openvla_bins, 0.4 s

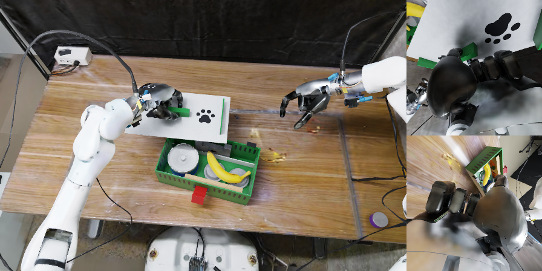R 265 -45 881, -44 83 35, 32 51 -80, 61, tips -34 -126 242, -32 -199 243, -7 -144 142, 13 -146 137, 32 -150 128. L -77 -75 950, 42 44 79, 9 -89 45, 13, tips -30 157 228, -32 180 230, -12 153 144, 5 159 133, 24 162 123. Camera 1038, 0 -46 -89

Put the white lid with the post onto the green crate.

128 128 128 128 128 128 171 128 128 128 128 128 128 128 128 128 128 128 128 128 128 128 155 162 111 128 133 139 0 128 128 128 128 128 128 128 128 128 128 128 128 128 128 128
